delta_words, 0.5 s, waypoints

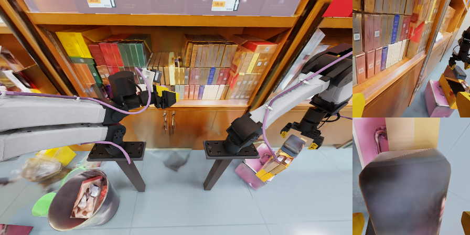R 635 496 350, 8 98 -19, 56 -20 -80, 90. L -19 255 423, 85 7 51, 51 -23 -83, 85. Camera 928, 1 69 73, 100 -1 0

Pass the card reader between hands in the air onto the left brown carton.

R right 7 up 58 near 2 tipaway 1 tipright 1 open 1 L right 0 tipaway 0 open 1
